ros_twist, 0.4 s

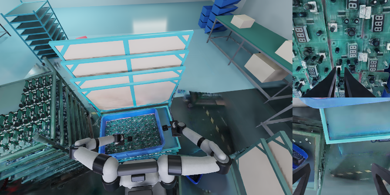R 314 -298 212, 3 -2 -100, 100 0 3, 89. L 302 187 44, -1 1 -100, -100 -1 1, 11. Camera -76 -41 1218, 61 -3 -79, -8 -100 -2

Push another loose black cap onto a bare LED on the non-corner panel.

right_twist: {linear: {x: 0.000, y: 0.000, z: 0.000}, angular: {x: 0.00, y: 0.00, z: 0.00}}
right_gripper: {position: 0.089}
left_twist: {linear: {x: -0.001, y: -0.005, z: -0.021}, angular: {x: 0.01, y: -0.03, z: -0.02}}
left_gripper: {position: 0.011}
